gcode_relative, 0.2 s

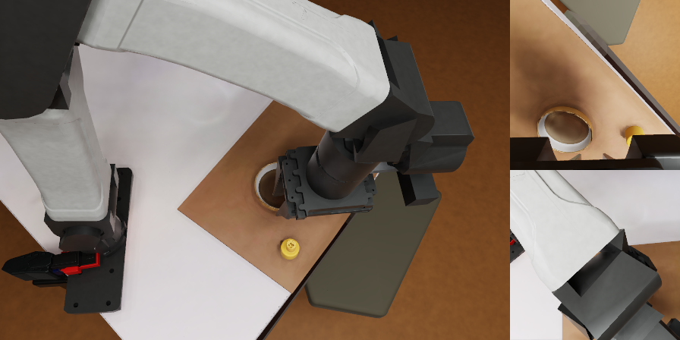R 241 18 49, -8 10 -99, 6 -99 -11, 25. Camera 194 -181 536, 3 45 -89, 100 -6 1

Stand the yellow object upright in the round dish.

G91 G1 X-4.0 Y-27.1 Z-0.7 A-2.8 B0.0 C-6.7 S24.3
